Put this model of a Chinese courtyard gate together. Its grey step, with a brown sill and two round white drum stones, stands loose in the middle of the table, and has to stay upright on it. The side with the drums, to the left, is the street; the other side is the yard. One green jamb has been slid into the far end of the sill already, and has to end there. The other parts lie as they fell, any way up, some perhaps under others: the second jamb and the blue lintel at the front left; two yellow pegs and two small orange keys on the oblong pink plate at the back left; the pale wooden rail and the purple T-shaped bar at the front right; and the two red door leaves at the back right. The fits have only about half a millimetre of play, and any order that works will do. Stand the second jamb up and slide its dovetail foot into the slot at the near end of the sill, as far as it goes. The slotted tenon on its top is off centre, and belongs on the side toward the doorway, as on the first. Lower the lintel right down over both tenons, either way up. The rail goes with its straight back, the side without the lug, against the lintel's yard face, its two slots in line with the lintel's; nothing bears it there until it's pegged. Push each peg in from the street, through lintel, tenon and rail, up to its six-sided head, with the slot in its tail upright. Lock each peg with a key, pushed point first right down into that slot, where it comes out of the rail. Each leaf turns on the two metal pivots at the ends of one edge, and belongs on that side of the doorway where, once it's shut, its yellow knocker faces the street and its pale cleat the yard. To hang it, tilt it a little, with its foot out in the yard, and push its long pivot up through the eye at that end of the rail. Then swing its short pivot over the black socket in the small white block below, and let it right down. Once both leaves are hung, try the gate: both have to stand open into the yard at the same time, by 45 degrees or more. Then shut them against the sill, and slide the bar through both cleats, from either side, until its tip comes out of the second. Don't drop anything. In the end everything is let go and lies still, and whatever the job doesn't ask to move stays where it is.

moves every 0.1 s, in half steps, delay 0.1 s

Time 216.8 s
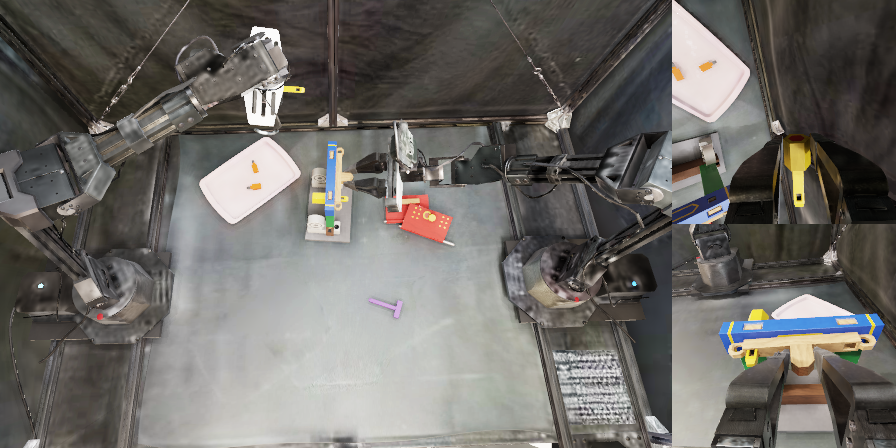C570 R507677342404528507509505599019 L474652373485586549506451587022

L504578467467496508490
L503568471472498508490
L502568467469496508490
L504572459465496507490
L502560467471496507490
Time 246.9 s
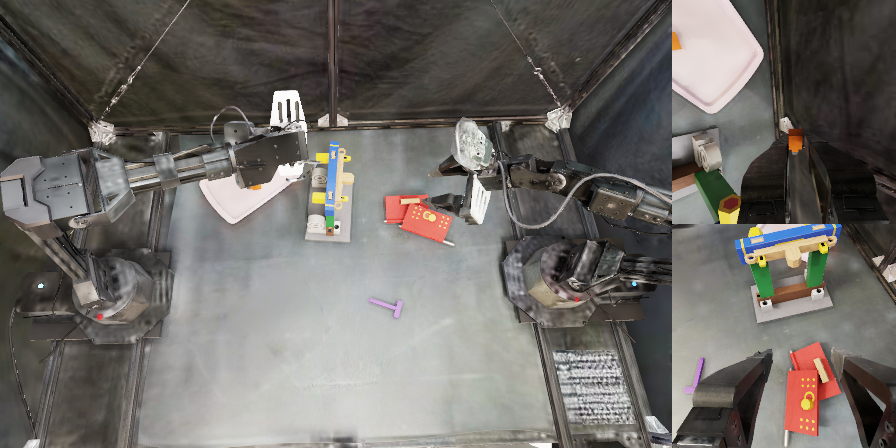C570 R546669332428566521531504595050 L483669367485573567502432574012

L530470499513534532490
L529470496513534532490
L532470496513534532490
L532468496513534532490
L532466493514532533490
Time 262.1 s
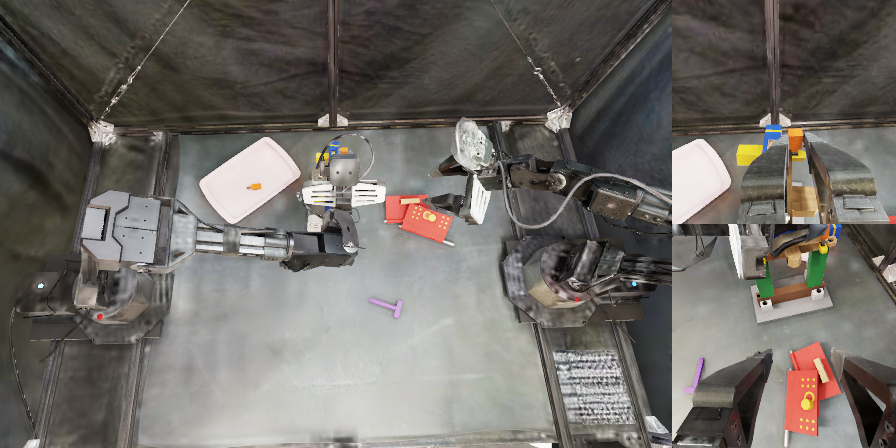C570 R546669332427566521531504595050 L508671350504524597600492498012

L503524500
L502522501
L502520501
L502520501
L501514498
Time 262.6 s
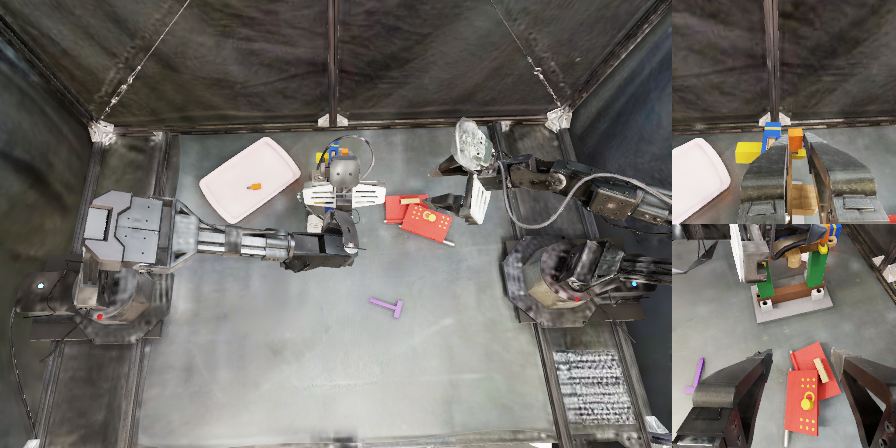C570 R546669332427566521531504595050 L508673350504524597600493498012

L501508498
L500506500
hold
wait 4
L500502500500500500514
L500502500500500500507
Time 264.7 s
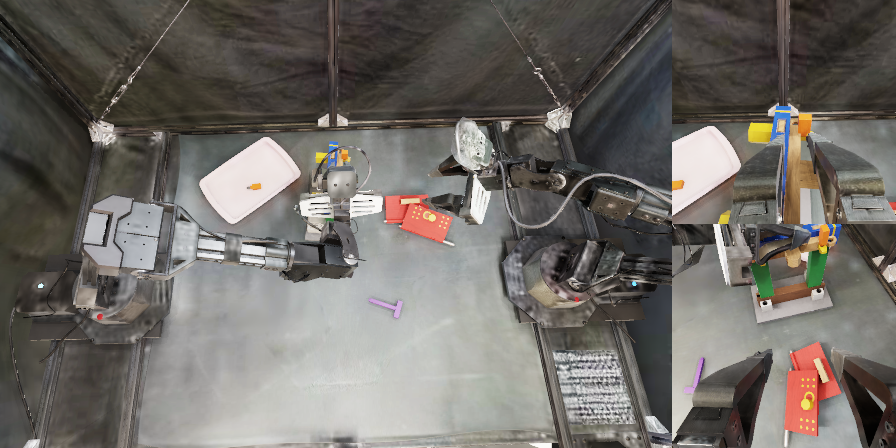C570 R546669332427566521531504595050 L503674344497528596599492506019

L418464532484466481500
L436466532490474484500
L432468531490472484518
L426470526489470482518
L441470520490476487511
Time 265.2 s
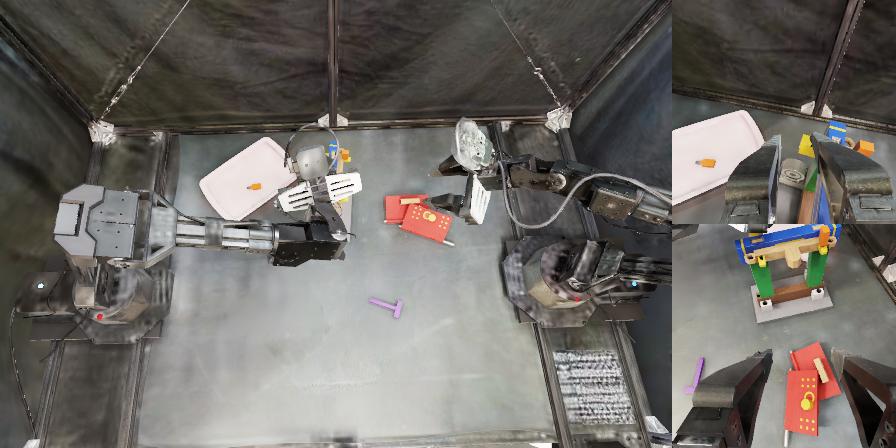C570 R546669332427566521531504595050 L489672349480539590594484528035

L435470521489472485500
L425474518487468484500
L440474515492476485500
L434474512492472485500
L425476508487468484500
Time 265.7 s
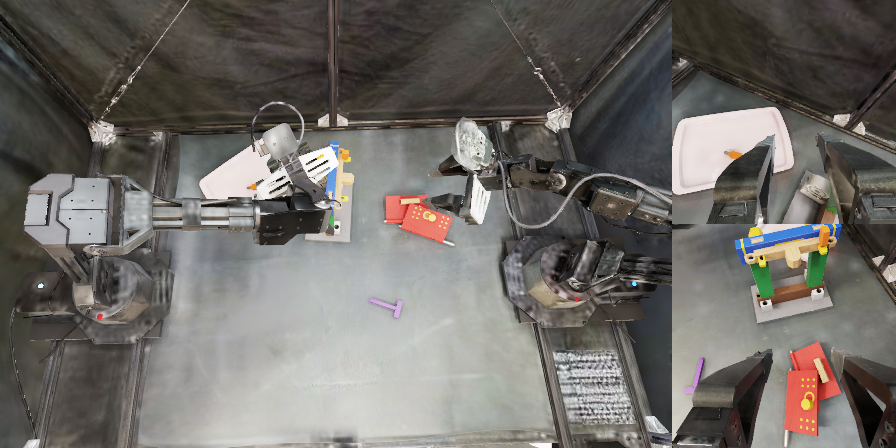C570 R546669332427566521531504595050 L477670352467549580585480548036

L441476508492476488500
L437478507490474487500
L430480499487470484500
L417478495484462481500
L414478493483460483500
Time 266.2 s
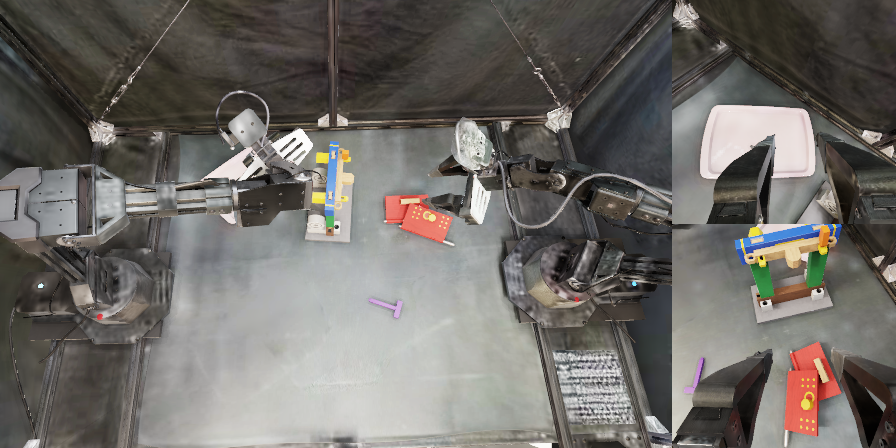C570 R546669332427566521531504595050 L464667351456561566570478568036

L431494491483460483500
L451510493483460483500
L483536501483460483500
L509552511485460484500
L515538513489474488500
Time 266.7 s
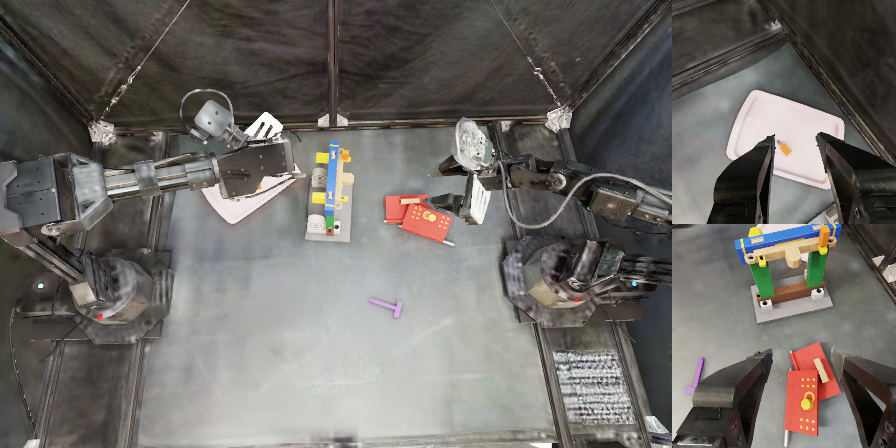C570 R546669332427566521531504595050 L456674351447575540542482589036

L520542514491476489500
L525552516490472487500
L523544517492474491500
L523548519491472489500
L526552519491470489500
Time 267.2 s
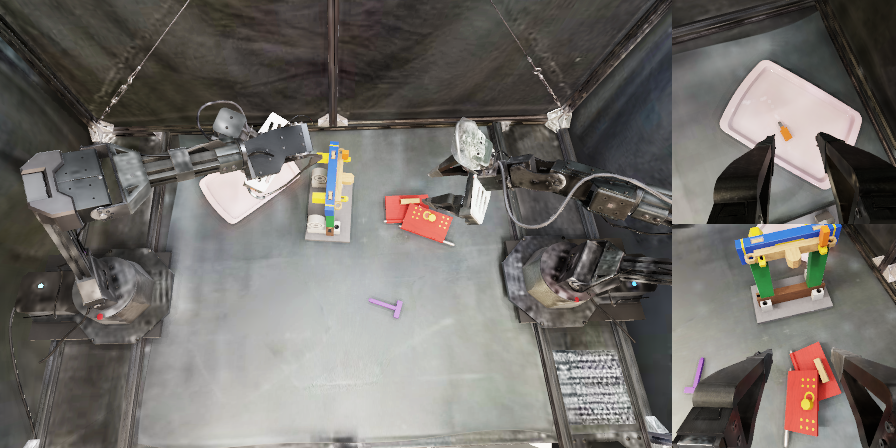C570 R546669332427566521531504595050 L461684353446580525525487596036

L521546518492474491500
L517538517494476492500
L515534516495478490500
L514528514495480490500
L511522515496482492500
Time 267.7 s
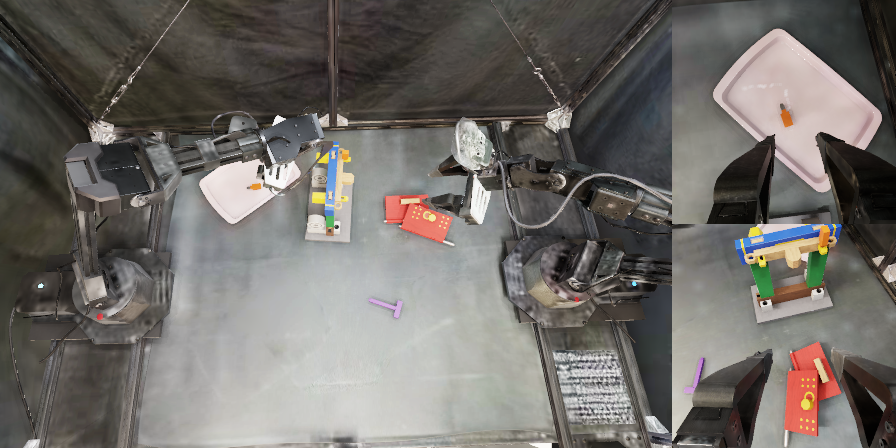C570 R546669332427566521531504595050 L464695356446584510507492599036

L510516513498486493500
L507512511496486492500
L505508510495482493500
L505506510495480493500
L502506510495480493500
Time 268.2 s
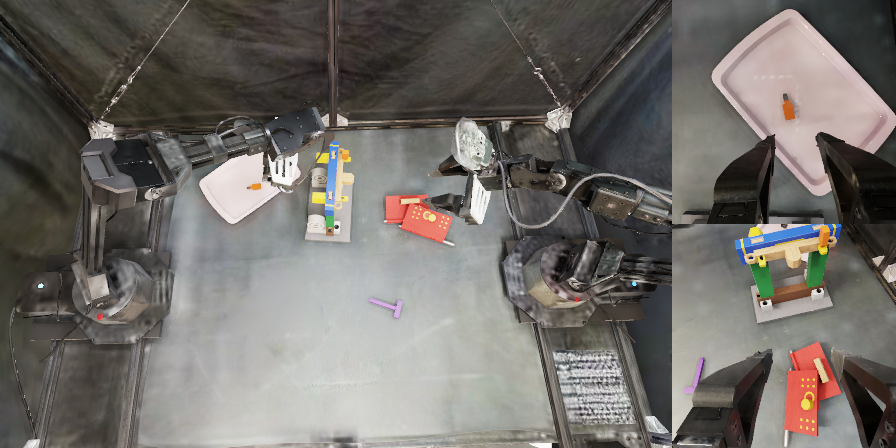C570 R546669332427566521531504595050 L465700357448586500495496600036

L504502508496484492500
L500498506495484493500
L499494507495480493500
L499492507497486495500
L499490507500492494500
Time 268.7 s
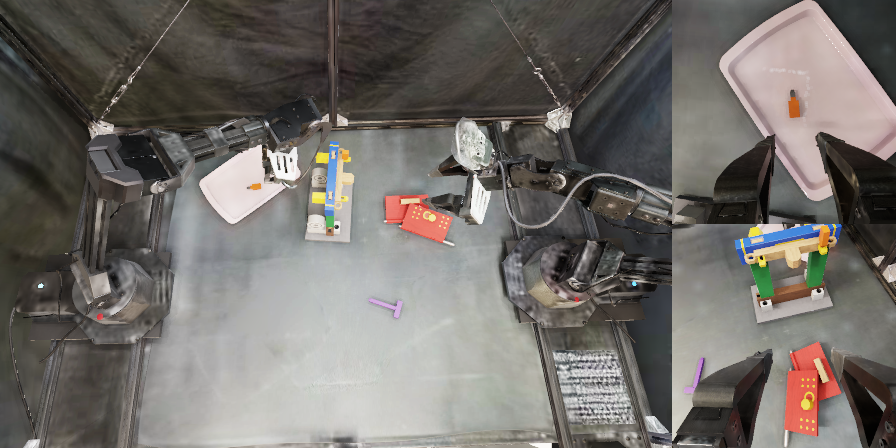C570 R546669332427566521531504595050 L465701358452587491483501599036

L502490507
L502490507
L500490506
L500488506
L500488506
L500490506
L502490504
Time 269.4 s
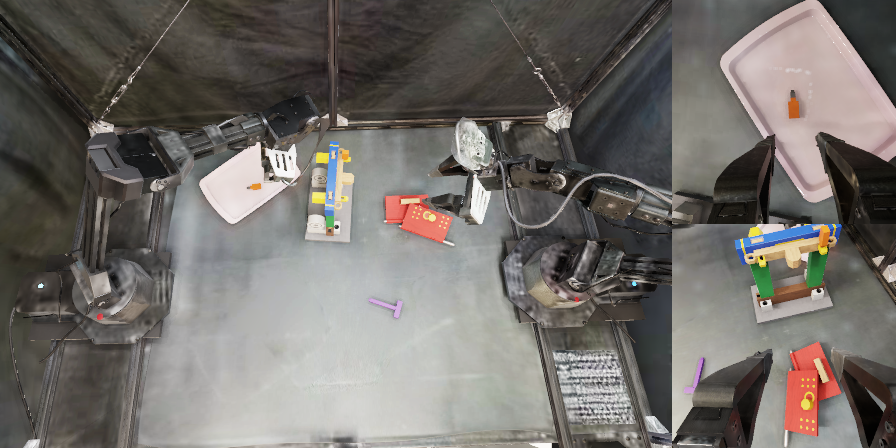C570 R546669332427566521531504595050 L465701358452587490482502598036

L503490503
L504494501
L503496500
hold
hold
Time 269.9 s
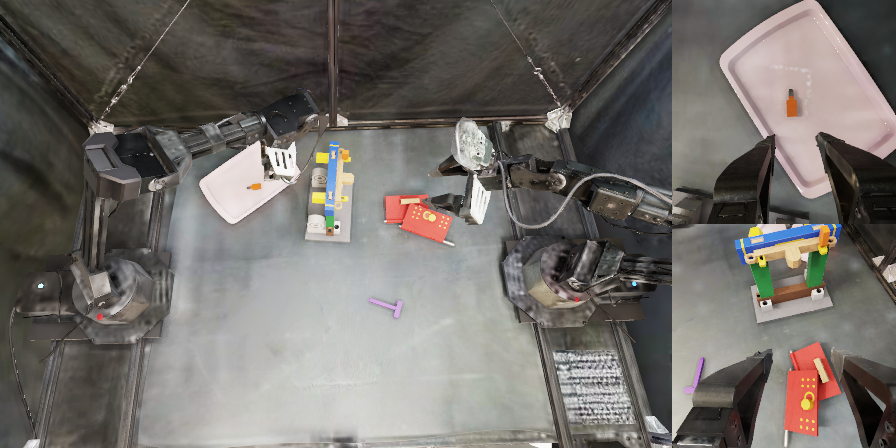C570 R546669332427566521531504595050 L465700358454588490481501598036

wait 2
L494514500
L488528498
L481544494
L477546493
L478544495
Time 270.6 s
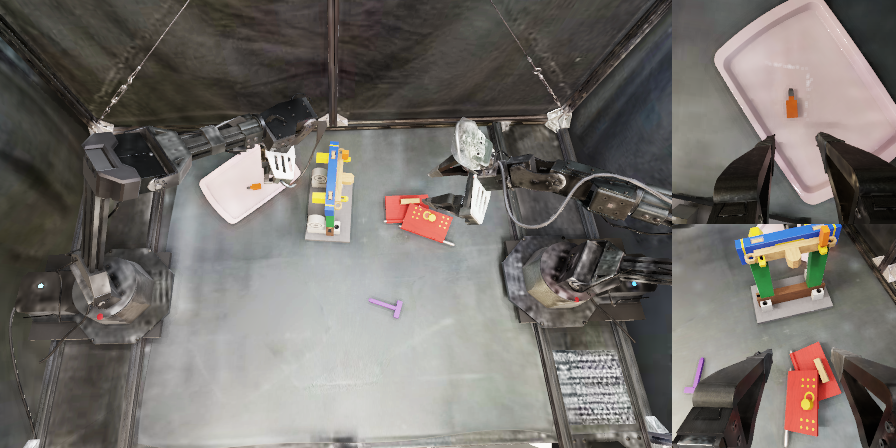C570 R546669332427566521531504595050 L464705358455589491482501598036

L480532496
L483528496
L483528496
L483526496
L483524496
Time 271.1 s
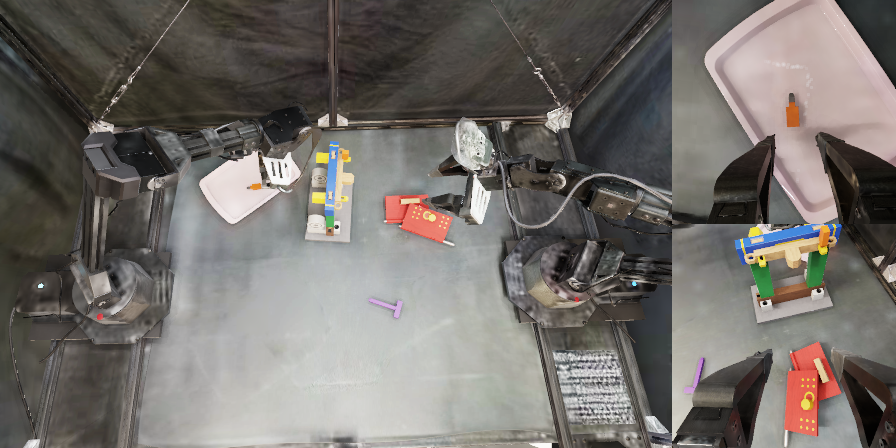C570 R546669332427566521531504595050 L462710358455589491482500598036

L483522496
L481522497498500506500
L481524494498498506500
L483522496498498506500
L485518496
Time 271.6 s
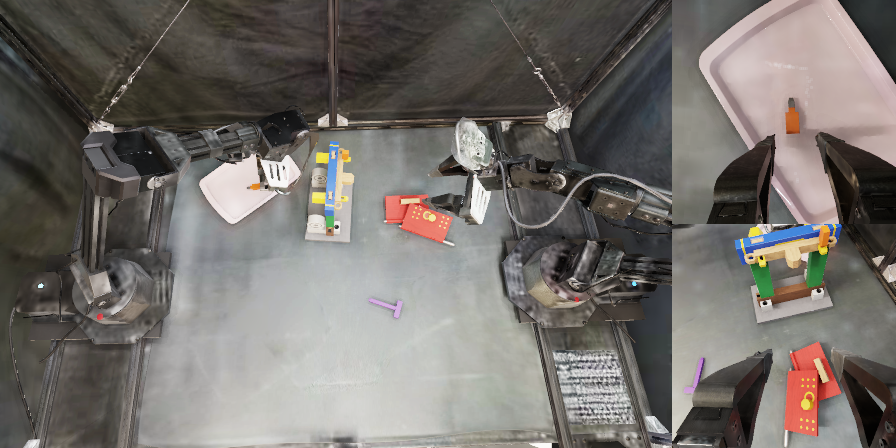C570 R546669332427566521531504595050 L461712358455589492481500598036

L488516495
L488516495
L488516495
L488516495
L490514497
L491510498
L496506499
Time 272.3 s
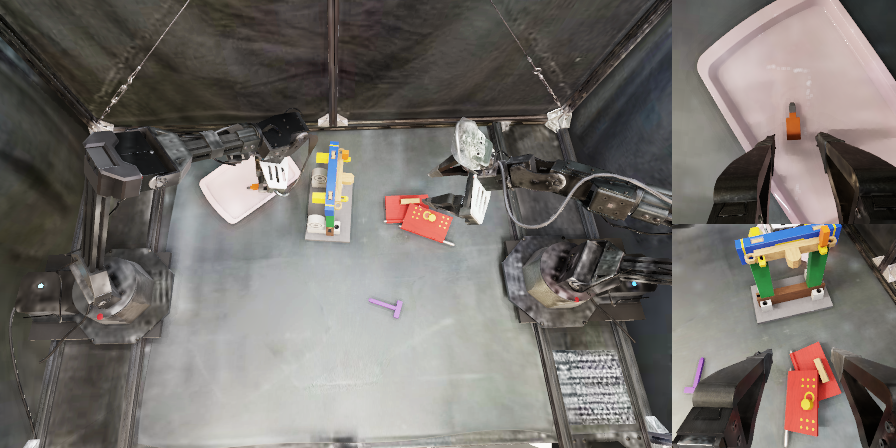C570 R546669332427566521531504595050 L459714357453588491481500598036

hold
hold
hold
hold
L500500500500500500464
L498500499498500499464
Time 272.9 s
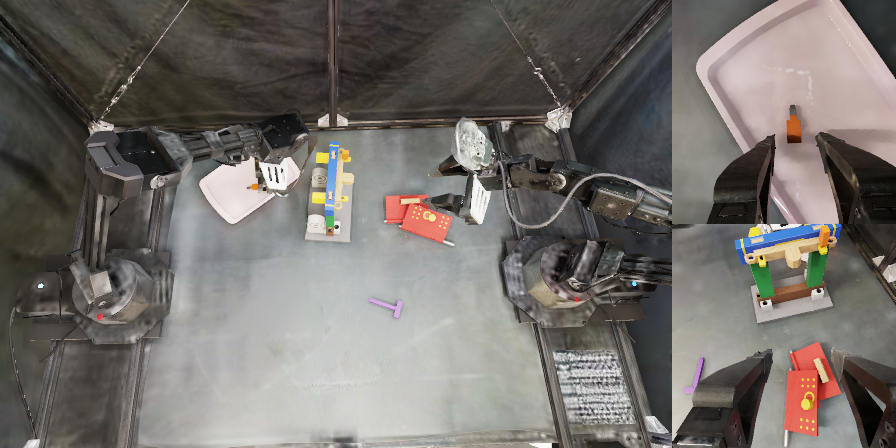C570 R546669332427566521531504595050 L459714357453588490481501598023

L501500498498500499477
L500500500500500500489
L500500500500500500489
L500498500500500500489
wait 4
L500488500
L502476501
L512450505504500495490
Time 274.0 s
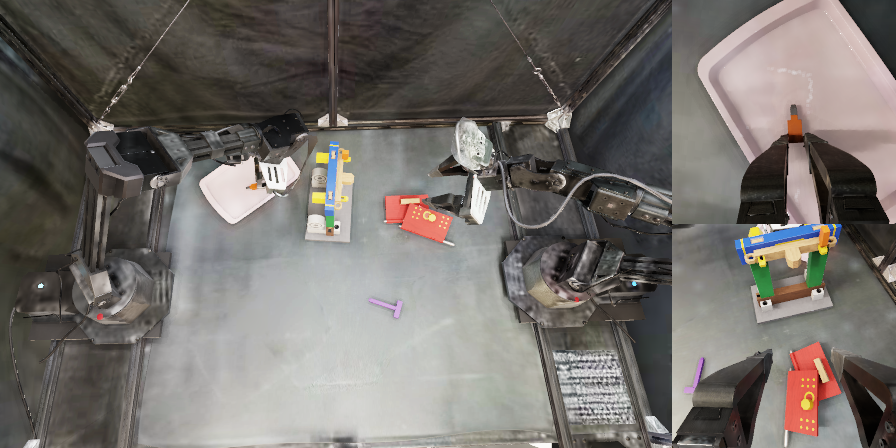C570 R546669332427566521531504595050 L458714357452587489481501598012

L527426515511500491490
L548406527523498483490
L565398534531496476490
L577394536536494473490
L581390535537494471490
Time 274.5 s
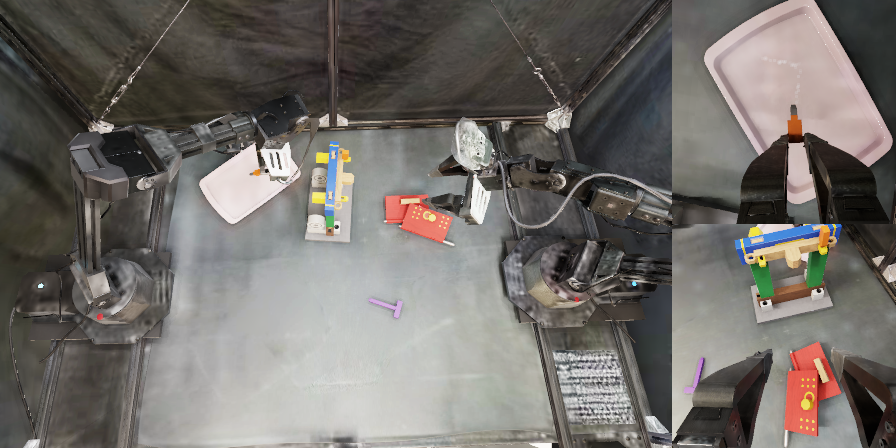C570 R546669332427566521531504595050 L466698362460592499476490597012

L579386530537494469490
L575382527537494469490
L566392514539490473490
L561400502538486477490
L557420485538484483490
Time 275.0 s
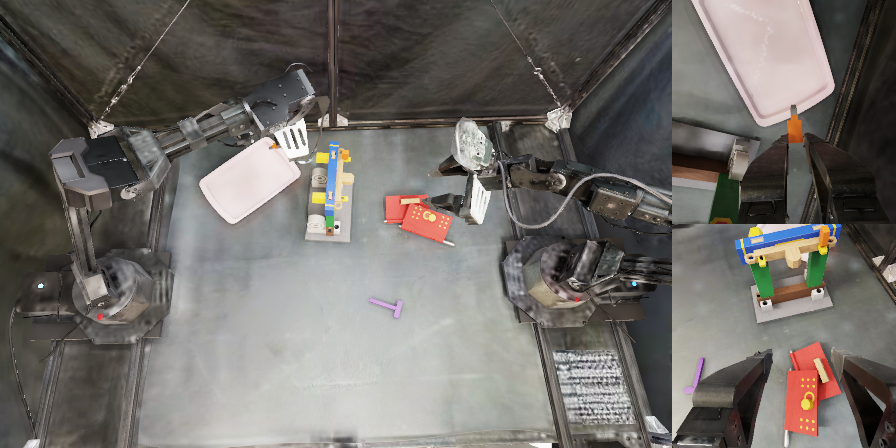C570 R546669332427566521531504595050 L478679367475594521463471588012

L551430477540480487490
L549434470540480487490
L547436469539482485490
L546434471538482483490
L543432468538482480490
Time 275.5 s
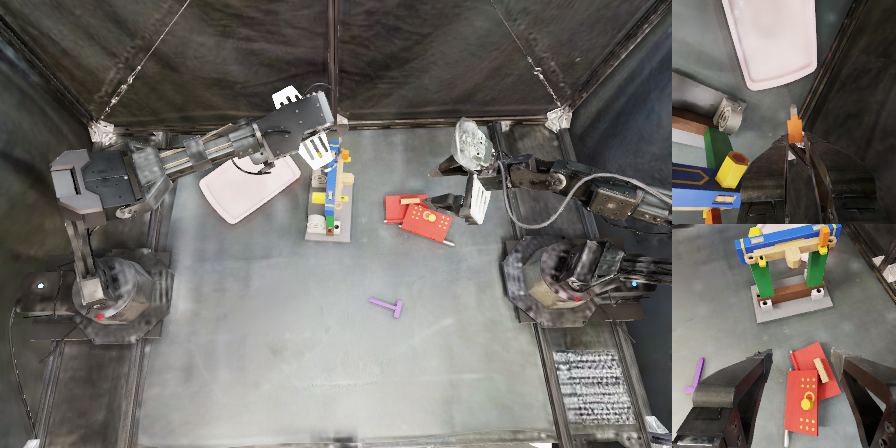C570 R546669332427566521531504595050 L486669362475587541446452569012

L543430465538482477490
L541430464536484476490
L542428462536484473490
L541430461536484473490
L539428460535486472490
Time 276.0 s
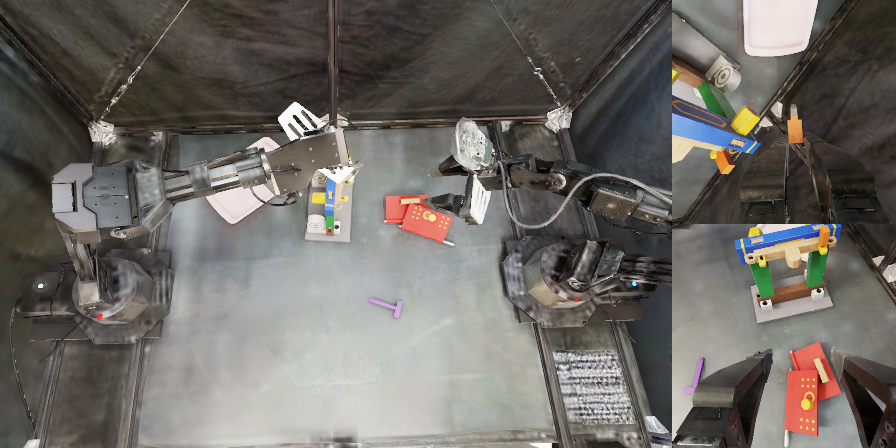C570 R546669332427566521531504595050 L493659355478577560429446544012

L538428456533488470490
L535428456533490468490
L533428455533490465490
L533426452530490462490
L530426449530490462490
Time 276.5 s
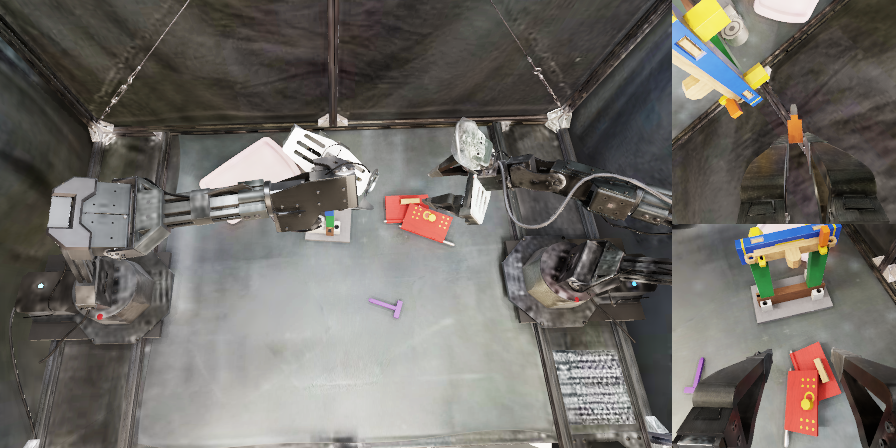C570 R546669332427566521531504595050 L499649346484565574414454523012

L529426451528492461490
L527430450526494460490
L530462452524494460490
L530490455524496460490
L527526462519500469490
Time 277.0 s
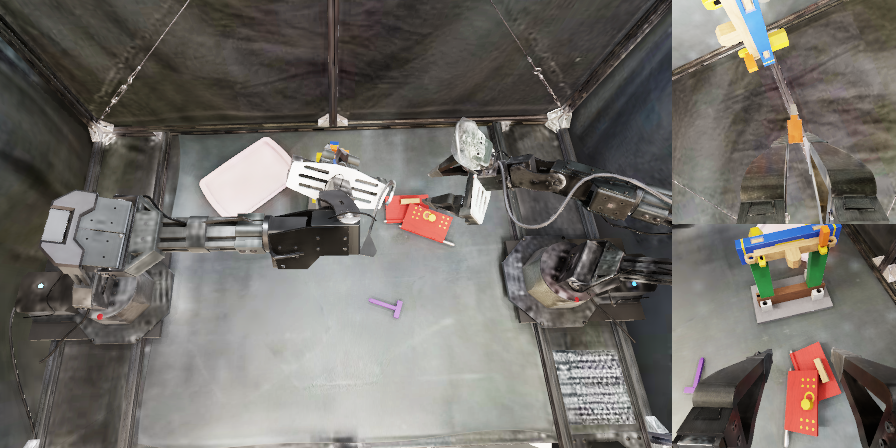C570 R546669332427566521531504595050 L503642337493553585403476507012

L526548467514504475490
L523558473511504478490
L518538479506506487490
L514536480505506491490
L513538482503506490490
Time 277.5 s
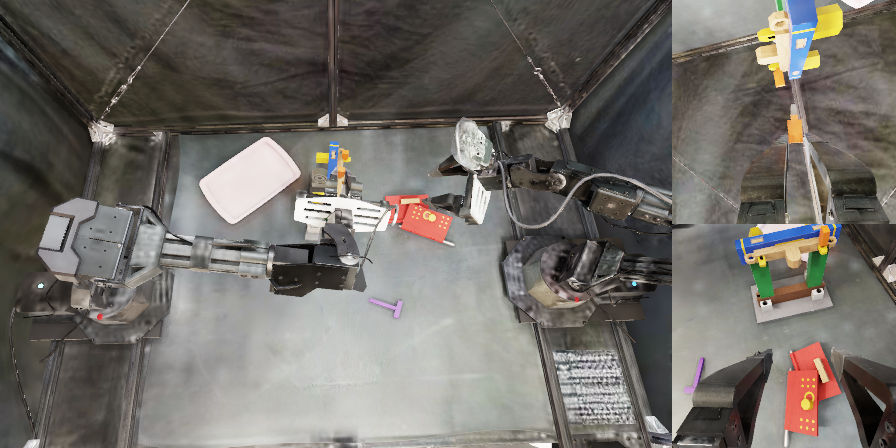C570 R546669332427566521531504595050 L505653332500548588401490505012

L511540481503506490490
L512536479505506491490
L511528481504504493490
L511518483502506494490
L509514487503506497490
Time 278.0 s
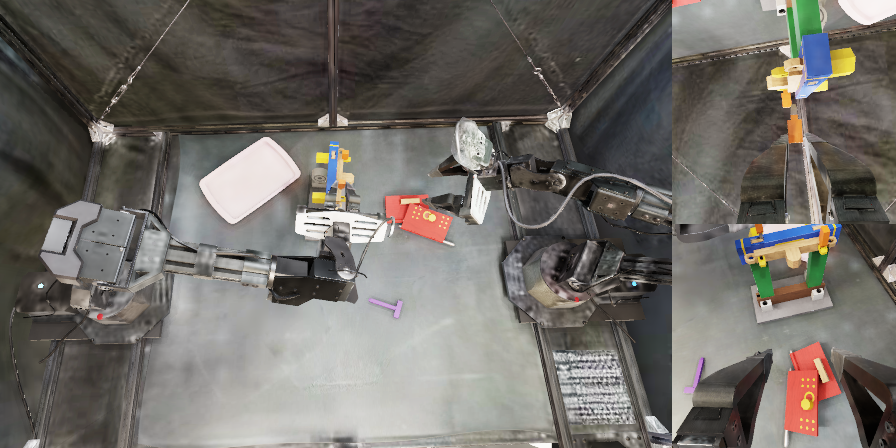C570 R546669332427566521531504595050 L506661331503547588400495506012

L508512488503506497490
L508512488503504497490
L509512487501504496490
L509512487502504494490
L509510487503506497490
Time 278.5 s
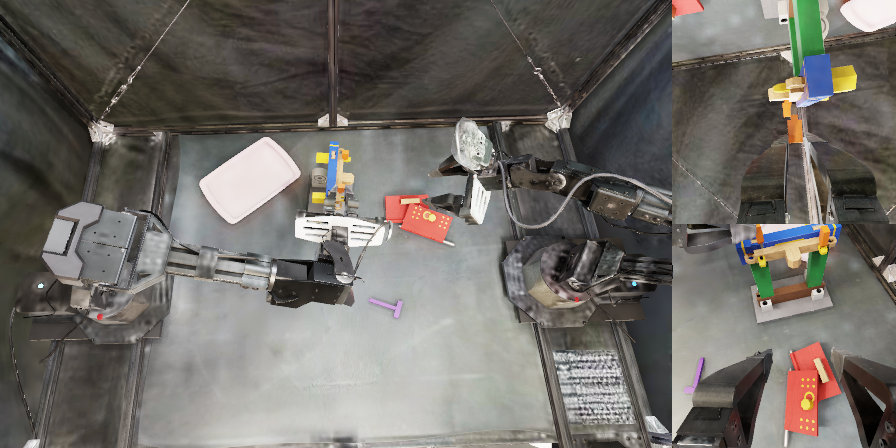C570 R546669332427566521531504595050 L505664330503546589400497506012

L509504489503506497490
L509500489
L509496489
L510494488
L510494488
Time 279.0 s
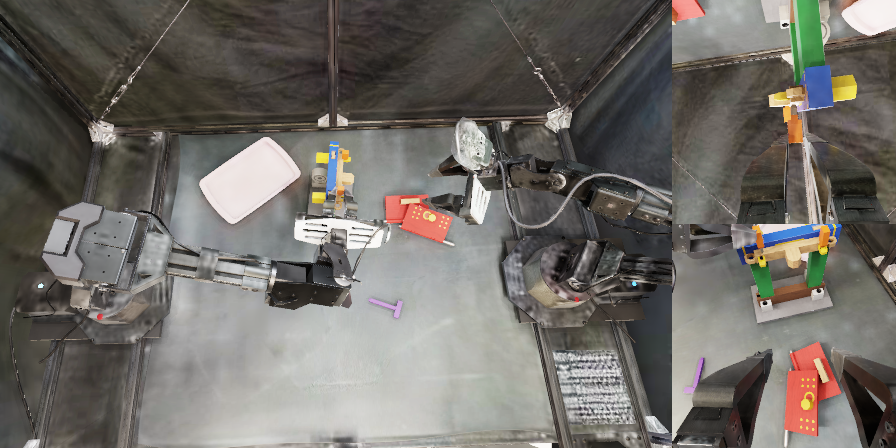C570 R546669332427566521531504595050 L505665330504546589400497506012

L508496491
L505496494
hold
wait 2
L500498503500500500504
L500500506
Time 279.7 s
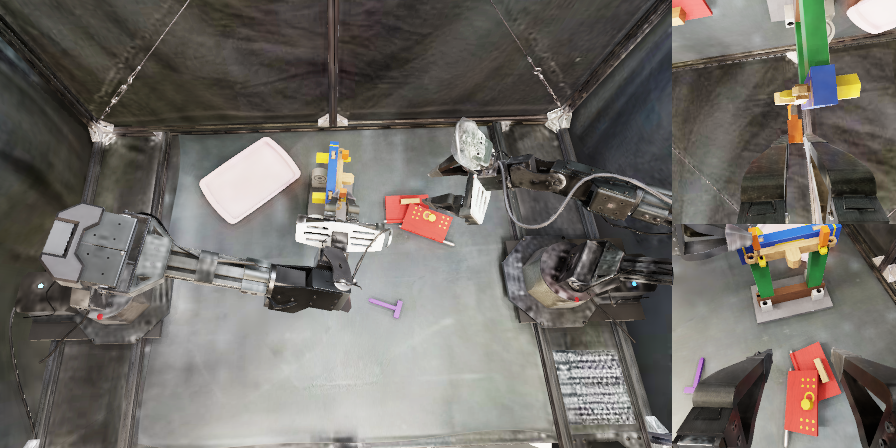C570 R546669332427566521531504595050 L506665329506545589400497508012

L500500506
L500500506
L500502506
L499502504
L499504504
L499508504
L498510506
L498510506
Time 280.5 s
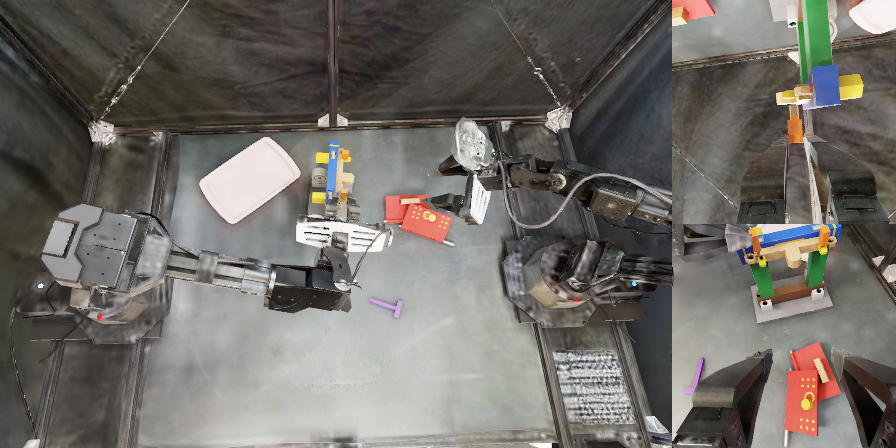C570 R546669332427566521531504595050 L507665329507545589400498509012

L496508505
L498506506
L498506506
L498504506
L496504505
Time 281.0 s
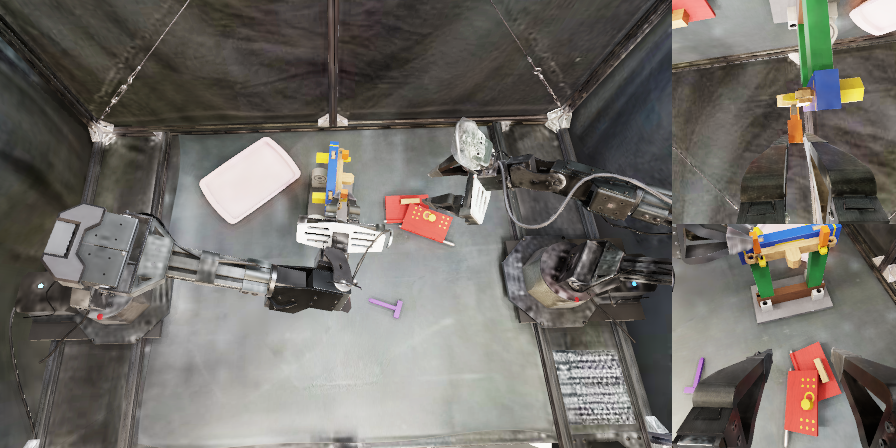C570 R546669332427566521531504595050 L507666329507545589400498509012

L497504503
L499502504
hold
hold
hold
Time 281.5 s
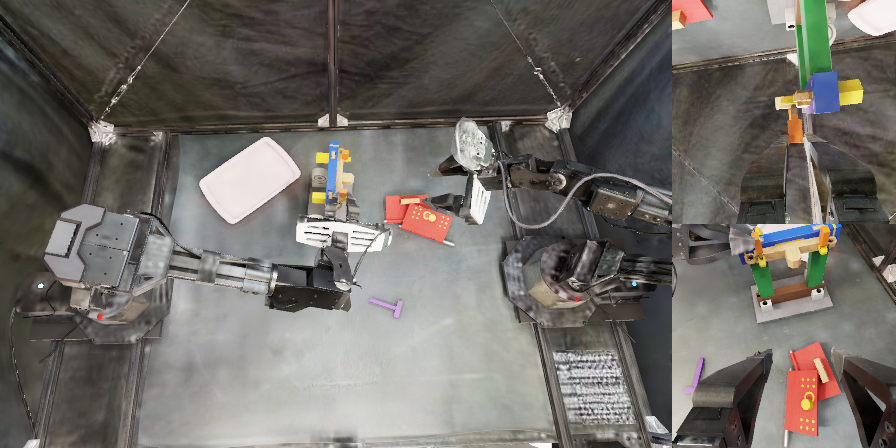C570 R546669332427566521531504595050 L506666329506545589400497508012

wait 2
L500500500
L500502500
L500504500
L498506499
L500510500
L500512500
L498514499
L497514500
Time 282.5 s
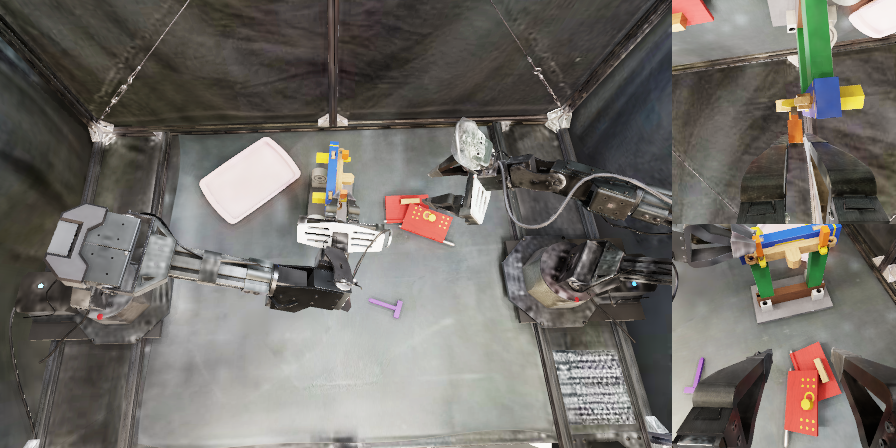C570 R546669332427566521531504595050 L506668329506545589400498508012

L498512499
L500510500
L500506500
L500504500
hold
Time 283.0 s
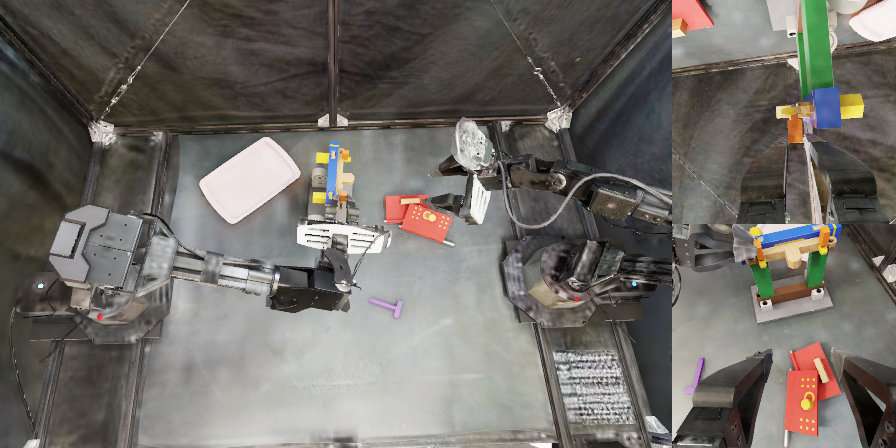C570 R546669332427566521531504595050 L506669329506545589400498508012

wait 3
L498502499499500502514
L498504499497500500509
L498502499499500502505
hold
hold
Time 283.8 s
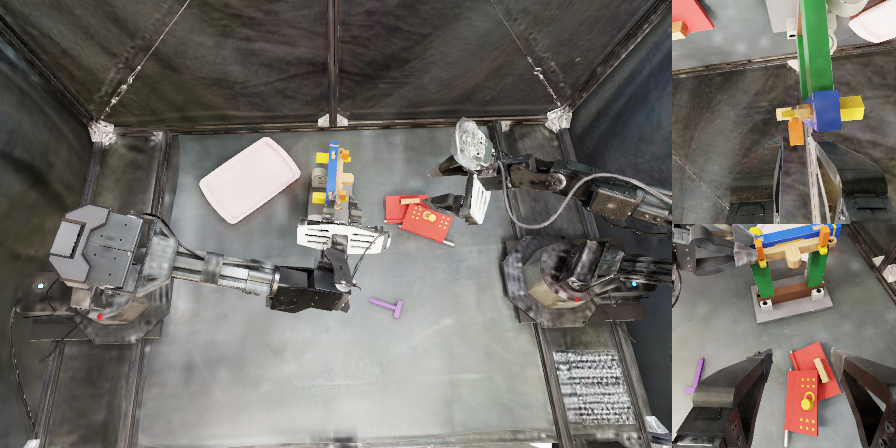C570 R546669332427566521531504595050 L506670329506546589400497508022

hold
R507510504504496495490 L501494490
R513520506508492491490 L501486480501500498500
R526538509511486483494 L506472468501504498500
R535550511512482479500 L511458459501510498500
R539556510514478478500 L520444480506520502500
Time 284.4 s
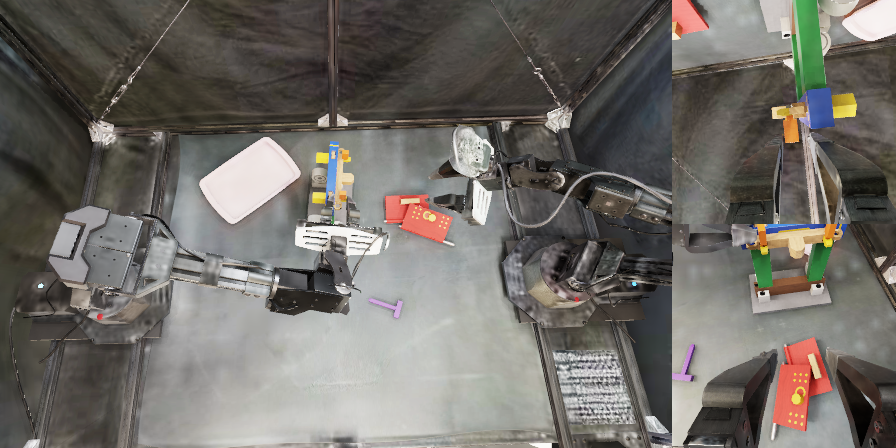C570 R548673333431569520521494597041 L506669327505545589401494508022

R539558507512474479500 L525430505510528503500
R540556502511472481500 L525420532515534507500
R540552500509474484500 L522424548518536510500
R538548495509472487500 L520426554519536511529
R535546493508472488500 L515428550520536514529
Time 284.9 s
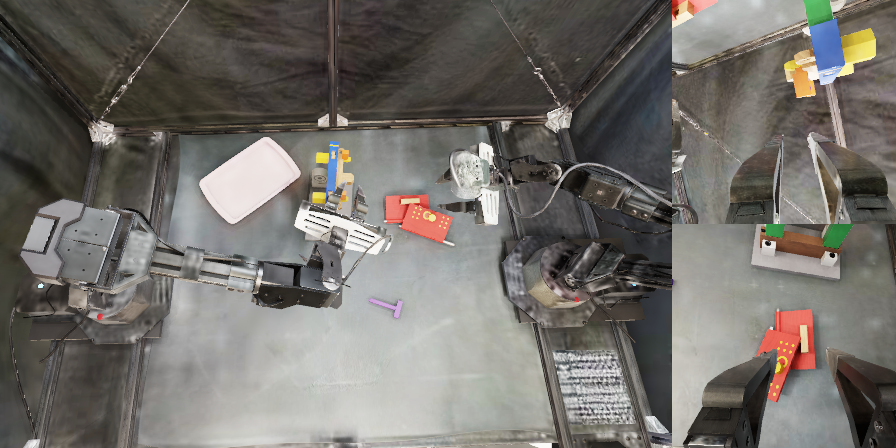C570 R556683335437576513496480598041 L511657332523538590407482532032

R533544492508472491500 L513428540521536515518
R530540489506470492500 L511432536523534517500
R529536488507470495500 L508436533525534516500
R527532486507470498500 L507436529527534518500
R524530484506472502500 L504438527527532518500
